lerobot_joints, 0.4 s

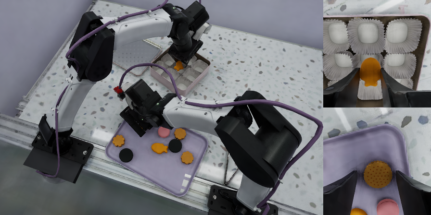R joints 66 107 61 -12 1 -1, 166 74 26, 22 49 -84, 91 -41 1, 62. L joints -35 135 117 -49 -5 -10, 430 10 66, 38 -16 -91, -40 -91 0, 35. Camera -94 -78 718, 43 14 -89, 31 -95 0
{"right_j1.pos": 65.9, "right_j2.pos": 107.2, "right_j3.pos": 61.4, "right_j4.pos": -12.1, "right_j5.pos": 1.1, "right_j6.pos": -0.8, "right_grip.pos": 72, "left_j1.pos": -34.9, "left_j2.pos": 134.5, "left_j3.pos": 116.9, "left_j4.pos": -48.9, "left_j5.pos": -4.7, "left_j6.pos": -10.0, "left_grip.pos": 40}

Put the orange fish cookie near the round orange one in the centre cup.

{"right_j1.pos": 65.7, "right_j2.pos": 108.0, "right_j3.pos": 59.1, "right_j4.pos": -8.9, "right_j5.pos": 1.0, "right_j6.pos": -1.0, "right_grip.pos": 39, "left_j1.pos": -34.8, "left_j2.pos": 134.7, "left_j3.pos": 114.2, "left_j4.pos": -45.7, "left_j5.pos": -5.1, "left_j6.pos": -10.2, "left_grip.pos": 54}
